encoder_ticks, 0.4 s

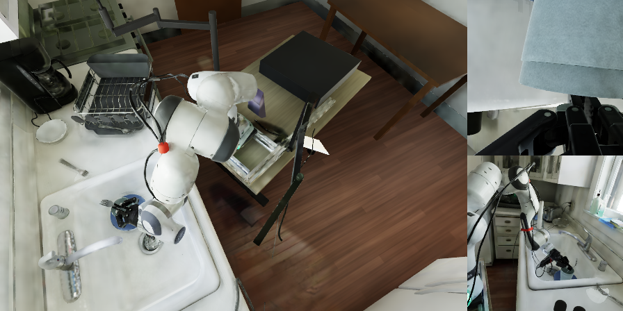R joints 43 51 -27 -116 -76 122 154, 573 -74 -24, 36 -90 -26, 91 40 -12, 9. Camera 408 464 904, -34 -34 -87, -71 71 0
2535,2632,1739,724,1186,3440,3803,9

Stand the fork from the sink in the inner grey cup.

2543,2646,1733,731,1207,3440,3818,0
